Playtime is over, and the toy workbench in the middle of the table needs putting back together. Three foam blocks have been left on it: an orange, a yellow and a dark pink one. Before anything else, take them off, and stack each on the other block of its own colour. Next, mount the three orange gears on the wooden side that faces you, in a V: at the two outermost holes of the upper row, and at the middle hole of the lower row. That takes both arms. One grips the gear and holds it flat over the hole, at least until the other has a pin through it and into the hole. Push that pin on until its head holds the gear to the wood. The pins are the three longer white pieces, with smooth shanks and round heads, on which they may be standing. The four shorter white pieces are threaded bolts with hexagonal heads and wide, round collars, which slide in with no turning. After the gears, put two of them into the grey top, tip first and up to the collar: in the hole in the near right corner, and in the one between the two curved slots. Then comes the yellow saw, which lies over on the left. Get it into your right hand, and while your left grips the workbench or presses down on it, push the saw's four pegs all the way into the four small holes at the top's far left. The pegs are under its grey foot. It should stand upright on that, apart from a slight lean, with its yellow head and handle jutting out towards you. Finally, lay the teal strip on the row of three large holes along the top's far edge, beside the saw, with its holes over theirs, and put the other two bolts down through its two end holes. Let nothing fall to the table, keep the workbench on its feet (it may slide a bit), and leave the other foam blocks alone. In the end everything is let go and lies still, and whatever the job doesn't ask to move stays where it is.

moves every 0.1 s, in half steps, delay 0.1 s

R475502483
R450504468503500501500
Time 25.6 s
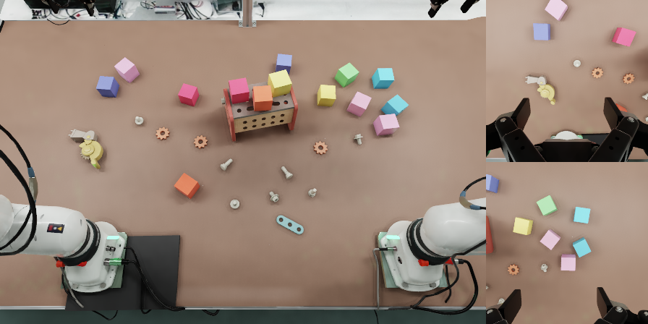C570 R628650404500600494598501517089e631593289 L384648404495600497600505494088e372593289

R426506453
R432502453
R427500444507502502500
R426500440509502501500
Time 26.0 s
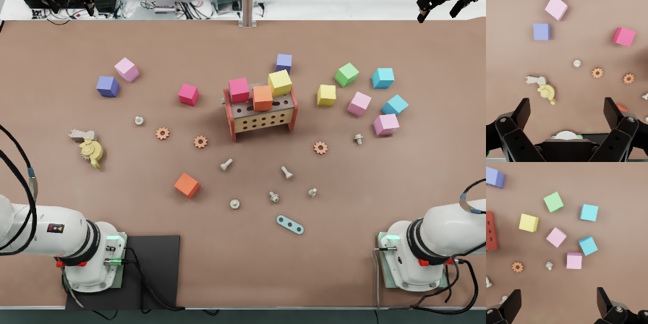C570 R619651400501600494598501519089e630592286 L384648404495600497600505494088e372593289

R420502434509504503500
R435502443508504504500
R433502442508504504500
R430504441508504504500
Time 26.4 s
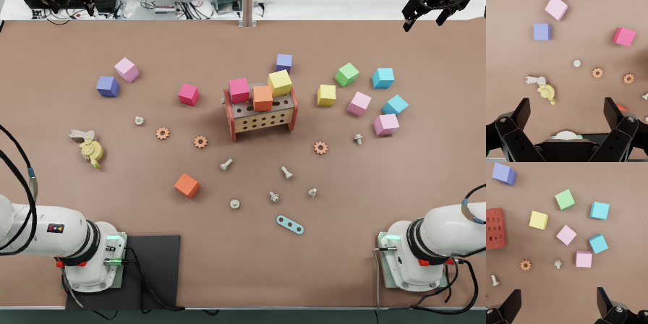C570 R610651394501600496598500520089e629591279 L384648404495600497600505494088e372593289

R421506437508504504500
R435504448508504504500
R433504444508504504500
R431504443508504504500
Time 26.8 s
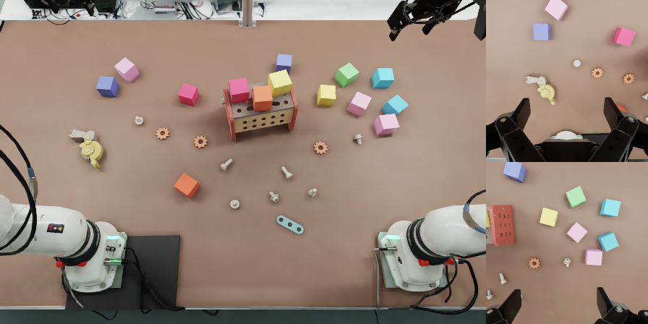C570 R599652387500600498598500521089e628591272 L384648404495600497600505494088e372593289

R423504437508504504500
R437502449507504502500
R436502445508504504500
R431502444508506504500
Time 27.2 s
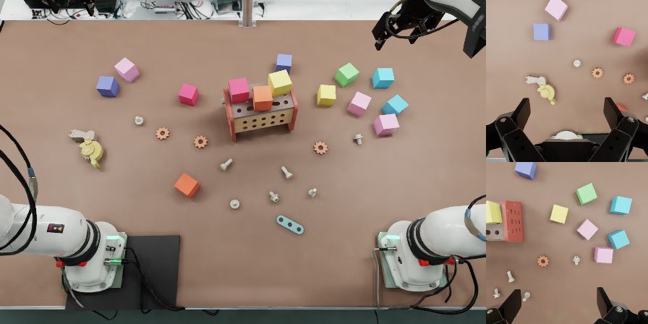C570 R589653381501600500598499521089e627591267 L384648404495600497600505494088e372593289

R423504439508506504500
R439504448508504504500
R437504447508504504500
R434502446508504504500
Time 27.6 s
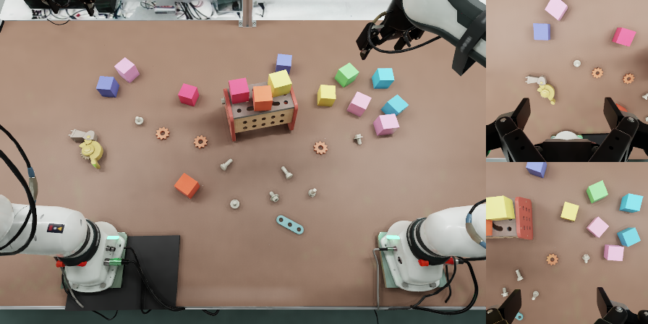C570 R579654374500600502598499521089e627591263 L384648404495600497600505494088e372593289

R426504440508504504500
R440502450506504504500
R438502446508504504500
R436502445508504504500
